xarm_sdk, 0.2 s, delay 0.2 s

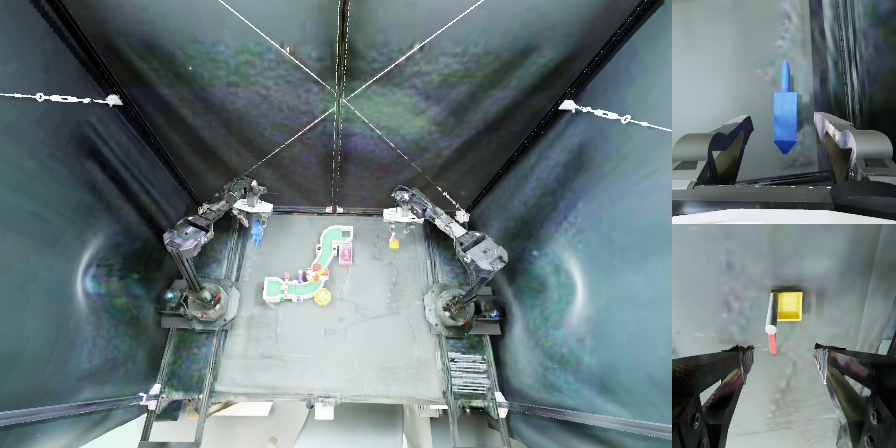R 286 -264 125, -16 0 -99, -2 -100 0, 43. L 311 325 115, -31 4 -95, 13 99 0, 60. Camera -234 9 1226, 45 -1 -90, 2 -100 2
right.set_servo_cartesian([286.1, -263.6, 125.1, 179.9, 9.1, -1.3])
right.set_gripper_position(562)
left.set_servo_cartesian([311.3, 325.1, 114.7, 179.9, -18.3, 172.8])
left.set_gripper_position(784)

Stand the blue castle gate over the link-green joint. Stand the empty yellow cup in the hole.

right.set_servo_cartesian([279.7, -254.7, 120.0, 180.3, 10.0, -0.8])
right.set_gripper_position(577)
left.set_servo_cartesian([313.6, 329.5, 115.1, 179.1, -17.6, 173.9])
left.set_gripper_position(788)
